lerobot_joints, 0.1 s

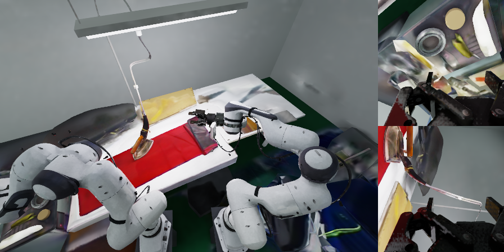R joints -86 56 93 -137 53 148 -42, 542 -19 362, 24 97 -9, -8 11 99, 88. L joints 38 30 45 -107 -40 150 23, 116 942 234, 6 42 -91, -99 15 0, 87. Camera -108 -2 1089, 63 -1 -78, -5 -100 -3
{"right_j1.pos": -86.1, "right_j2.pos": 56.1, "right_j3.pos": 93.0, "right_j4.pos": -137.2, "right_j5.pos": 53.1, "right_j6.pos": 147.7, "right_j7.pos": -41.8, "right_grip.pos": 100, "left_j1.pos": 38.5, "left_j2.pos": 30.4, "left_j3.pos": 45.4, "left_j4.pos": -107.0, "left_j5.pos": -39.9, "left_j6.pos": 150.0, "left_j7.pos": 22.8, "left_grip.pos": 100}

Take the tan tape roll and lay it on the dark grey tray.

{"done": true}
